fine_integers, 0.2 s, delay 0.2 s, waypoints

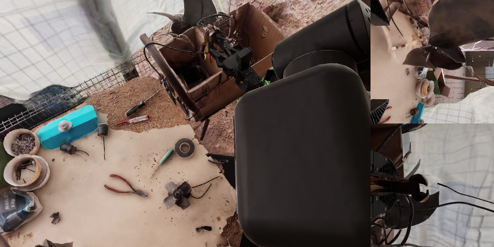R 153 -587 61, 65 -76 -7, -75 -65 10, 26. L 267 220 187, 96 -14 -25, -14 -99 1, 108. Camera 182 52 816, 5 -35 -94, -99 -13 0
15321,-58692,6111,17916,-7197,15943,2576,26707,21999,18654,24064,-1622,18622,10800

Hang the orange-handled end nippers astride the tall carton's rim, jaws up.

15527,-58629,5534,17883,-7257,15980,62,26707,21999,18654,24064,-1623,18622,10800
